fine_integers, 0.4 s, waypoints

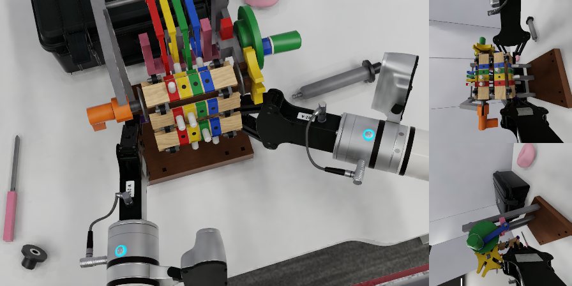R 375 -26 157, 54 82 -16, -29 0 -96, 9. L 391 95 147, 97 -20 -16, -17 0 -99, 9. Camera 110 69 822, 32 -9 -94, -27 -96 0
37481,-2619,15740,-15927,6967,-2503,932,39129,9463,14704,-12437,14768,-12931,940

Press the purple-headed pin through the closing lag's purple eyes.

37426,-2617,15695,-15946,6994,-2471,0,39020,9078,14704,-12431,14820,-12827,0
